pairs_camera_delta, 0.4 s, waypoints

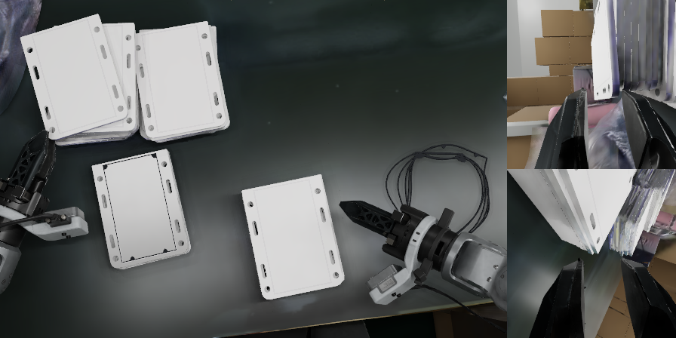R 124 50 793, -77 -36 53, -49 -21 -85, 26. L -258 -33 784, 35 -90 24, -2 25 97, 25. Camera 869, 0 -16 -99

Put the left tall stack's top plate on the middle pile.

R: position x=+0 y=+0 z=+0 rotation rx=+0.1 ry=+0.0 rz=+0.0 grip=+1 | L: position x=+4 y=-1 z=+3 rotation rx=-0.4 ry=-0.2 rz=+0.2 grip=-1
